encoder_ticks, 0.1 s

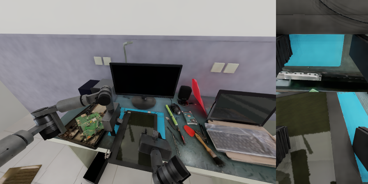R joints 135 -113 -115 -100 -48 88 56, 538 -85 48, 84 -7 -54, -20 -96 -18, 72. L joints -2 72 -30 -80 -73 99 21, 581 145 36, -1 -3 -100, -98 17 1, 72. Base. Camera 210 1 578, 83 0 -56, 0 -100 0
3587,764,744,912,1498,3050,2691,72,2026,2868,1712,1139,1220,3172,2290,72,0,0,2048

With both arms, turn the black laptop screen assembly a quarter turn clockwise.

3601,787,720,923,1517,3063,2719,71,2036,2870,1718,1142,1230,3161,2292,72,0,0,2048
